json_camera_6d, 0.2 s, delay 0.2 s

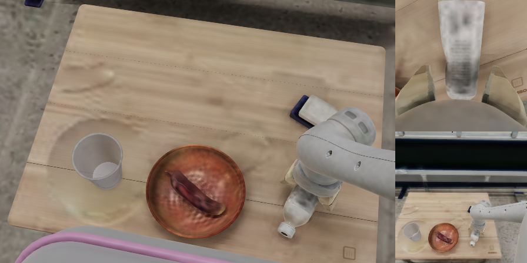R 235 130 1061, 0 40 92, 84 49 -22, 101. Camera 1068, 0 -41 -91
{"arm": {"position": [0.235, 0.130, 1.061], "rotation": [0.535, -0.775, 0.338, 0.845, 0.489, -0.216], "gripper": 0.101}}

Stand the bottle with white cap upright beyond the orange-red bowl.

{"arm": {"position": [0.237, 0.142, 1.083], "rotation": [0.535, -0.771, 0.347, 0.845, 0.487, -0.220], "gripper": 0.062}}
